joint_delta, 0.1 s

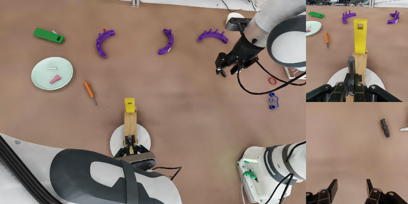R joints 39 -23 -12 -153 -5 130 30, 339 -347 207, 0 1 -100, 3 -100 -1, 58. L joints -71 31 -33 -119 65 97 -151, 86 24 110, 81 12 -58, 15 -99 0, 12. Camera -3 7 706, 38 -11 -92, -4 -99 10

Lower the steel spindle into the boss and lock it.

R500500500500500500500499 L494507502503505490494488
